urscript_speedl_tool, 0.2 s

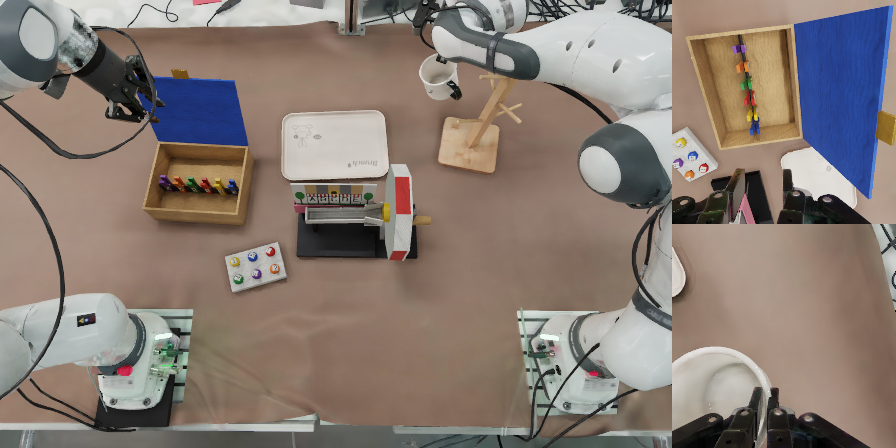R 274 860 762, 3 98 17, 37 -17 91, 6. L -382 700 491, 29 96 1, 17 -7 98, 32. Camera 1046, -1 95 32, 100 1 0

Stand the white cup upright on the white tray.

speedl(in_tool([0.110, -0.083, 0.010, 0.09, 0.14, -0.22]), a=5) # right
rq_move(255) # right
speedl(in_tool([0.000, 0.000, 0.000, 0.00, 0.00, 0.00]), a=5) # left
rq_move(159) # left
